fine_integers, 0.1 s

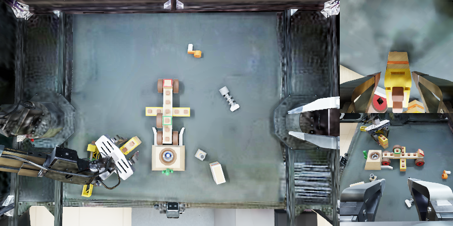R -2 -259 316, 0 80 -61, 100 1 0, 36. L -95 157 34, 16 -21 -96, 76 65 -2, 51. Camera -1 1 700, 4 2 -100, 1 -100 -2
-247,-25900,31589,-16648,-16743,-8243,3558,-9527,15707,3384,12135,26362,-1850,5133

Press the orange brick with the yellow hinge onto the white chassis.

-233,-25383,30831,-16819,-16925,-8054,3480,-9265,15724,2969,12019,26390,-1669,3351
